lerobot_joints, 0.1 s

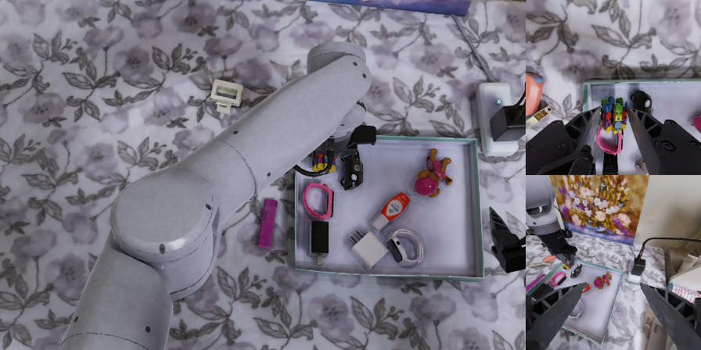R joints 13 26 -45 -132 65 15 -7, 360 -299 205, 80 22 -56, 28 -96 2, 78. L joints 22 -96 2 -35 -149 45 65, 481 -49 40, -1 -1 -100, -1 -100 1, 38. Camera 97 40 1091, 32 1 -95, 3 -100 0
{"right_j1.pos": 13.2, "right_j2.pos": 25.8, "right_j3.pos": -44.7, "right_j4.pos": -132.2, "right_j5.pos": 65.4, "right_j6.pos": 14.5, "right_j7.pos": -6.8, "right_grip.pos": 100, "left_j1.pos": 21.9, "left_j2.pos": -96.2, "left_j3.pos": 1.6, "left_j4.pos": -34.9, "left_j5.pos": -149.3, "left_j6.pos": 44.7, "left_j7.pos": 65.4, "left_grip.pos": 48}

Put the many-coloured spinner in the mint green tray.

{"right_j1.pos": 13.2, "right_j2.pos": 25.8, "right_j3.pos": -44.7, "right_j4.pos": -132.2, "right_j5.pos": 65.4, "right_j6.pos": 14.5, "right_j7.pos": -6.8, "right_grip.pos": 100, "left_j1.pos": 22.4, "left_j2.pos": -97.1, "left_j3.pos": 2.1, "left_j4.pos": -33.0, "left_j5.pos": -148.4, "left_j6.pos": 45.4, "left_j7.pos": 64.1, "left_grip.pos": 0}
